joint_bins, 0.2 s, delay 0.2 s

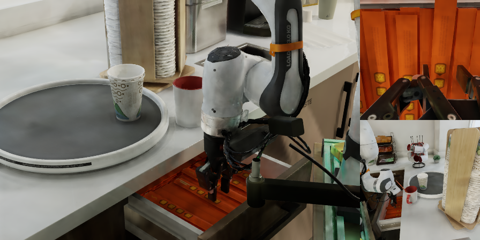R joints -11 16 3 -163 -48 179 70, 321 24 -97, 0 0 -100, 51 86 1, 44. Camera 177 1014 613, 21 -86 -46, -97 -23 0

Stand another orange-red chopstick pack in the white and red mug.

133 131 123 129 126 131 130 126
